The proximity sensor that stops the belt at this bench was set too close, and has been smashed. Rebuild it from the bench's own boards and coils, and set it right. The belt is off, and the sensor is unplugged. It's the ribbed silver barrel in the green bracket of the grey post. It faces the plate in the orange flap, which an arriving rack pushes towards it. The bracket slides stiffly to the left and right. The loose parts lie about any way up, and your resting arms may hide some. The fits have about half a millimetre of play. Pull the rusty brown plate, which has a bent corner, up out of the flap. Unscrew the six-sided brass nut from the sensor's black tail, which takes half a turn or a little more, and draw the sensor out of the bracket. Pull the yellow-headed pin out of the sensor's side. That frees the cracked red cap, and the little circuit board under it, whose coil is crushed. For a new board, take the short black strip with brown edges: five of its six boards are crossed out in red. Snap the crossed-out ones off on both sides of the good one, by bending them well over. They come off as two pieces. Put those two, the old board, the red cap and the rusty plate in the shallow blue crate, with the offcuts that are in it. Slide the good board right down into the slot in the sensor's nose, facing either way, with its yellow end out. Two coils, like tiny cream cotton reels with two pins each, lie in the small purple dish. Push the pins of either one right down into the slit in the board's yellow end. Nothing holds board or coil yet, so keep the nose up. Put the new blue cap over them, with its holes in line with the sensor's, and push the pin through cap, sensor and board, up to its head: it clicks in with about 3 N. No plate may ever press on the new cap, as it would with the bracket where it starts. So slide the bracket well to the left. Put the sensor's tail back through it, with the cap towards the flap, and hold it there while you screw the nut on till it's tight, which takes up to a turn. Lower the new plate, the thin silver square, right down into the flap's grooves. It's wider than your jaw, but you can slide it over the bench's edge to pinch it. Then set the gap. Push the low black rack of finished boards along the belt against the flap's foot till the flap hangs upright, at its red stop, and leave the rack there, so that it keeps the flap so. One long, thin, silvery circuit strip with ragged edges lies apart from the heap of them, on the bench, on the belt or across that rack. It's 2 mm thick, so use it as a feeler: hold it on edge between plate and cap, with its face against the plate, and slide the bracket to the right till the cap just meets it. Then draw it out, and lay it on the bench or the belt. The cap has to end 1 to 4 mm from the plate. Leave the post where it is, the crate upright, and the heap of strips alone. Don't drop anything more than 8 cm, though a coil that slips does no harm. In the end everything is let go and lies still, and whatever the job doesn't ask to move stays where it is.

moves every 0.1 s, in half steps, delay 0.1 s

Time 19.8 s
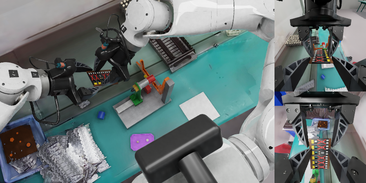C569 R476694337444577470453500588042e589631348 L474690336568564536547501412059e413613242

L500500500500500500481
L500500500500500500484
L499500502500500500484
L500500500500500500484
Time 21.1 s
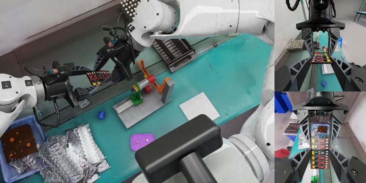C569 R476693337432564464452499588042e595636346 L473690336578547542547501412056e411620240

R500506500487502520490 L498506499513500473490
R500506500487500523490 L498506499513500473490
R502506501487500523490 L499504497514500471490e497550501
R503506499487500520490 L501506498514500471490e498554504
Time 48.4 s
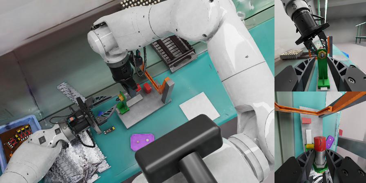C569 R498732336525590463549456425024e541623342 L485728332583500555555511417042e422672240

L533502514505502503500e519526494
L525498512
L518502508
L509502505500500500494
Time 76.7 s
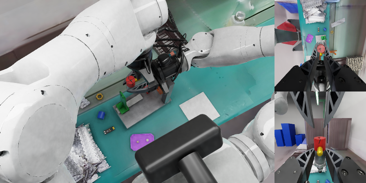C569 R496692328412499453453500588023e611641338 L505677332500600500454500589024e471574270

L504524502e540496502
L497520505
L498522504
L499520502
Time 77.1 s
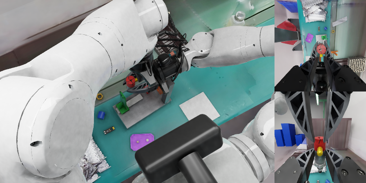C569 R496692328412499453453500588023e611641338 L506681333500600500453500588024e475574272

L498518499e516502504
L498516499e519500503
L496512500
L499510502
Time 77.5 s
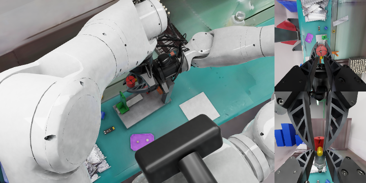C569 R496692328412499453453500588024e611641338 L506684333500600499453501588024e477575273

L500510500
L500512500
L498508499499500502476
L500504500499500502476
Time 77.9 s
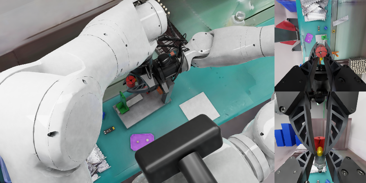C569 R496692328412499453453500588024e611641338 L506686333500600499453501588011e477575273

L500502500500500500489
L500502500500500500491
L500500500500500500491
L500500500500500500491
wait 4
L509500505
L518500510
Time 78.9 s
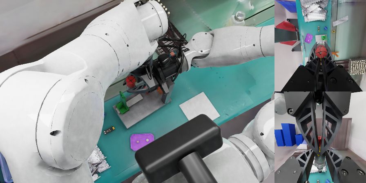C569 R496692328412499453453501588024e611641338 L506686333499600499453500588009e478575274

L517502507
L516502504
L518500505
L518500508
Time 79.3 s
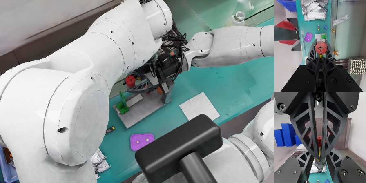C569 R496692328412499453453500588024e611641338 L509686335499600500453500588009e480576275

L511500504
L510500503
L511500504
L513500505
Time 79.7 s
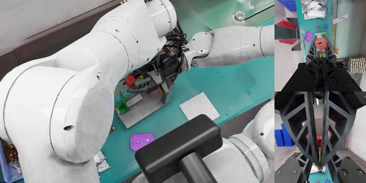C569 R496692328412499453453500588024e611641338 L511686336499600500453500588009e481577276

L513502505
L510502503
L506500501
hold
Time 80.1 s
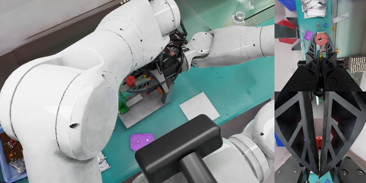C569 R496692328412499453453500588024e611641338 L512686336500600499453500588009e482577276

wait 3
L500480500
L500462500
L489428491502496492492
L478406479502490485492
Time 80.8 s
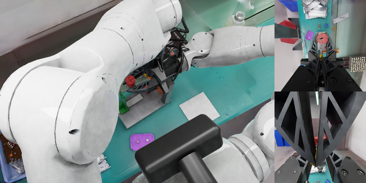C569 R496692328412499453453500588024e611641338 L512679334502600498453503588009e478575272

L451426452501478469492
L433462427499468456492
L426522416498460458492
L433566422500458463492e386512430
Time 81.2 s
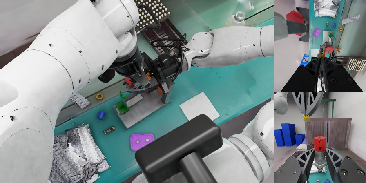C569 R496692328412499453453500588024e611641338 L501672323527596502438516577009e460570258

L442596422495452472492
L446604432493444480492
L464618448487440495492
L476628464482436508492
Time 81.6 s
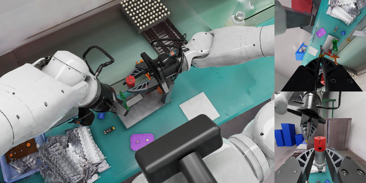C569 R496692328412499453453500588024e611641338 L491693311537592512416528548009e446575255

L485638469478440515492e496548589
L485640469478440515492e492570601
L492640468477440513491
L492640466477440513491
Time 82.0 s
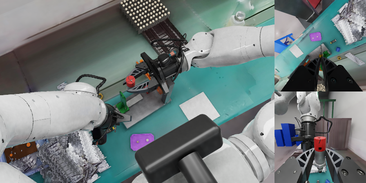C569 R496692328412499453453500588024e611641338 L487719308521597514402521501009e445587271

L492640468479440513491
L493640467478440515491e489636578
L494640469479440513491e484650562
L499642470478438511491
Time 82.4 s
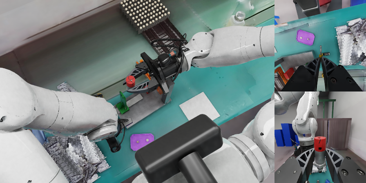C569 R496692328412499453453500588024e611641338 L484746305505600507411508456009e446609287

L501616473484460507491
L505590482491480504491
L500554488495492502491
L499532493e494536499
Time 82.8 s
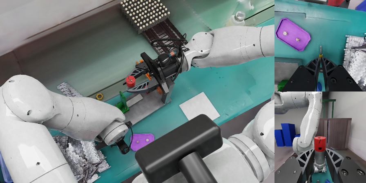C569 R496692328412499453453500588024e611641338 L484765302500600500421500439009e446627292

L497514496500500500514e493518496
L499506497500500500514
L496502498500500500511
L496502498
